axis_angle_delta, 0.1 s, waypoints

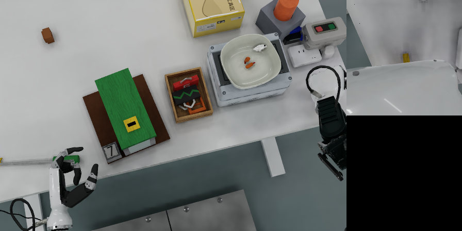R 428 -496 39, 4 -12 -99, 98 -19 6, 31, tips -27 123 160, -32 176 177, -33 125 126, -53 131 115, -72 137 105. L 389 124 157, 44 -85 27, 89 46 0, 43, tips 29 111 194, 30 190 204, 39 130 153, 60 135 147, 81 139 140. Camera 155 -14 1118, 28 -7 -96, -25 -97 0

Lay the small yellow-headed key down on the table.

right position: 0.2 -0.1 5.6; rotation: -0.21 -0.93 0.30 0.5; gripper: 3.7; thumb: 0.0 0.1 0.0; index: 0.0 -0.1 0.0
left position: 0.0 0.0 0.0; rotation: -0.39 0.22 0.90 0.1; gripper: 4.2; thumb: 0.0 0.0 0.0; index: 0.0 0.0 0.0
